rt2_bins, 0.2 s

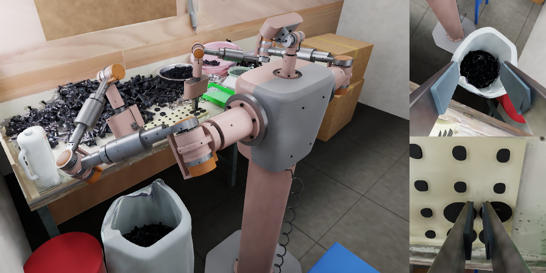R 543 -46 35, 10 2 -99, 13 -99 -1, 9. L 331 385 90, -43 -11 -89, -45 89 10, 46. Camera -487 752 740, 63 -53 -56, -64 -77 0

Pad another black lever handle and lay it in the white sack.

0 129 127 123 127 128 129 225 128 128 128 128 128 128 105
